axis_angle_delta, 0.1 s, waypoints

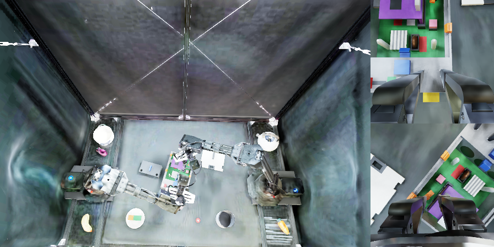R 117 -27 71, -24 -10 -97, -44 90 2, 20. L -26 3 70, 53 -14 -83, -23 -97 1, 20. Camera -227 6 1251, 45 -1 -89, 2 -100 2

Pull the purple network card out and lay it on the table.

right position: -0.1 1.3 0.6; rotation: 0.04 0.17 -0.99 19.8; gripper: 1.9
left position: -0.5 0.4 -0.5; rotation: 0.65 0.76 -0.07 1.0; gripper: 2.0
